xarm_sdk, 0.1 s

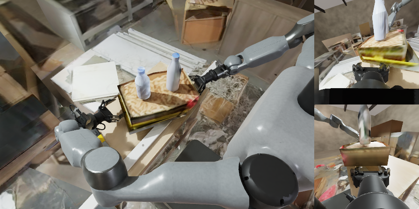R 412 -144 30, 42 85 -32, 90 -45 0, 89. L 597 164 47, 5 -92 -38, -97 5 -23, 89. Camera 128 412 802, 36 -42 -83, -75 -66 0
right.set_servo_cartesian([412.2, -143.9, 30.0, -179.2, -71.1, 62.8])
right.set_gripper_position(850)
left.set_servo_cartesian([596.6, 163.6, 46.6, -148.4, -63.4, -121.6])
left.set_gripper_position(849)

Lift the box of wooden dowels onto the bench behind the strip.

right.set_servo_cartesian([434.7, -142.1, 40.1, -179.9, -71.5, 66.0])
left.set_servo_cartesian([599.3, 164.4, 55.1, -147.4, -63.6, -120.0])
left.set_gripper_position(850)
